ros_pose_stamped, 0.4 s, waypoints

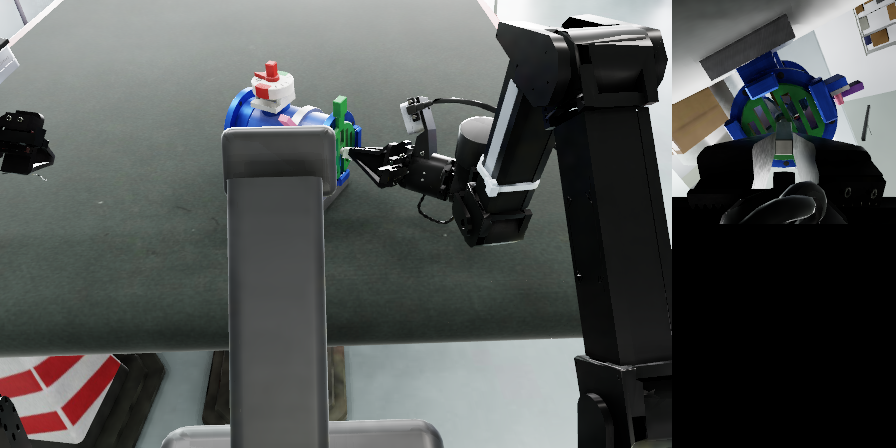R 455 -63 98, 51 86 1, -77 46 44, 15. L 314 312 201, 63 -16 -76, 26 97 1, 59. Camera -163 -18 507, 75 -2 -66, -3 -100 -1
right_pose: {position: {x: 0.4546, y: -0.0631, z: 0.0984}, orientation: {x: -0.202, y: 0.675, z: 0.479, w: 0.523}}
right_gripper: {position: 0.0150}
left_pose: {position: {x: 0.3142, y: 0.3116, z: 0.2011}, orientation: {x: 0.124, y: 0.930, z: -0.042, w: 0.343}}
left_gripper: {position: 0.0593}

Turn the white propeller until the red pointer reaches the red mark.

right_pose: {position: {x: 0.4531, y: -0.0616, z: 0.0962}, orientation: {x: 0.093, y: 0.701, z: 0.652, w: 0.276}}
right_gripper: {position: 0.0000}
left_pose: {position: {x: 0.3142, y: 0.3109, z: 0.2015}, orientation: {x: 0.124, y: 0.930, z: -0.043, w: 0.342}}
left_gripper: {position: 0.0596}
